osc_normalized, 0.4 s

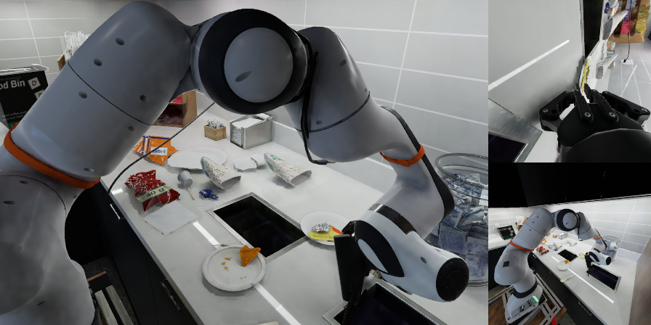R 624 -19 24, 29 81 -50, 17 47 86, 19. Camera 57 -417 574, 50 75 -44, 83 -55 0

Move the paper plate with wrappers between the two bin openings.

[0.014, 0.044, -0.005, -0.001, -0.006, -0.004, 0.57]
